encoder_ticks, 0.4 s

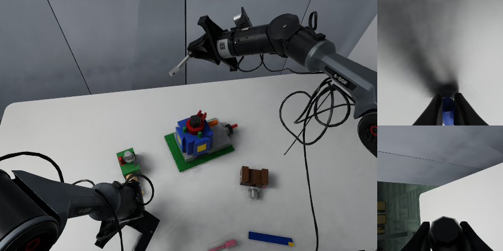R joints 16 120 -102 56 39 5, 520 -41 272, 50 71 -50, -9 -53 -84, 22. L joints -43 108 -36 42 34 40, 214 210 18, 18 32 -93, -85 52 2, 11. Camera 10 48 710, 55 -8 -83, -14 -99 0
2233,3415,885,2681,2487,2103,22,1558,3279,1636,2522,2434,2505,11

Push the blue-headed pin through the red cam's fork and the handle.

2233,3415,885,2681,2487,2103,0,1556,3216,1627,2463,2492,2573,0
